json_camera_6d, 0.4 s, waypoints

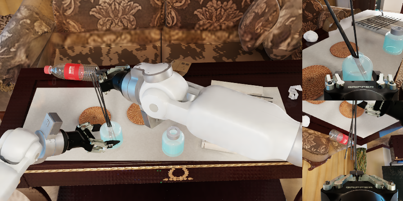R -142 -73 907, -57 -21 79, -77 47 -43, 2. L -123 108 1078, 72 -3 70, 58 58 -57, 68. Camera 886, -2 -69 -72
{"right": {"position": [-0.142, -0.073, 0.907], "rotation": [0.277, 0.858, 0.432, -0.772, 0.466, -0.432], "gripper": 0.002}, "left": {"position": [-0.123, 0.108, 1.078], "rotation": [0.389, -0.811, -0.437, 0.579, 0.585, -0.569], "gripper": 0.068}}

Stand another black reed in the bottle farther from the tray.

{"right": {"position": [-0.139, -0.059, 0.921], "rotation": [0.276, 0.864, 0.420, -0.775, 0.459, -0.434], "gripper": 0.000}, "left": {"position": [-0.123, 0.108, 1.078], "rotation": [0.389, -0.812, -0.435, 0.579, 0.583, -0.569], "gripper": 0.058}}
